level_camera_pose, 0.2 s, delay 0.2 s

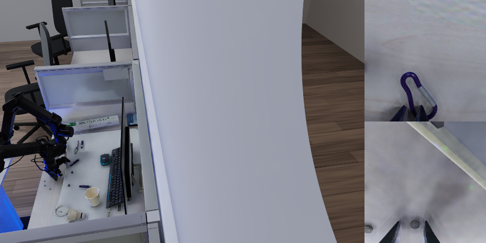R -733 1293 1171, -3 100 -3, 77 1 -64, 22. L -748 1293 1393, -1 100 0, -30 -1 96, 11. Camera 1305, 0 60 80, 100 0 0
R317823543497600497577501436022 L313823598499600500470499596011

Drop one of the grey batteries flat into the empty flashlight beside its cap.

R319823543499600498577500436000 L313823599498600501470499595000
